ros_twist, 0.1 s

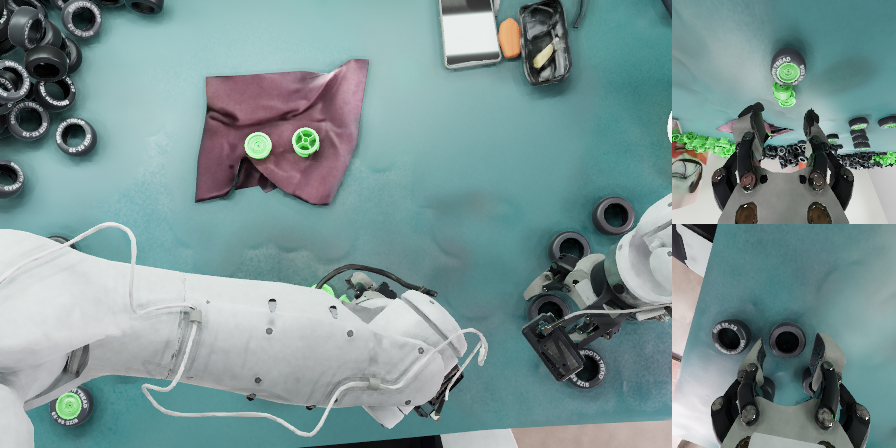R 238 -255 26, -20 35 -91, 87 50 0, 63. L 257 6 78, 19 16 -97, -63 77 0, 52. Camera 225 17 960, 16 -1 -99, -9 -100 0

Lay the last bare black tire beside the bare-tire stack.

right_twist: {linear: {x: 0.000, y: 0.000, z: 0.000}, angular: {x: 0.00, y: 0.00, z: 0.00}}
right_gripper: {position: 0.066}
left_twist: {linear: {x: 0.015, y: 0.026, z: 0.000}, angular: {x: 0.03, y: -0.01, z: 0.07}}
left_gripper: {position: 0.051}
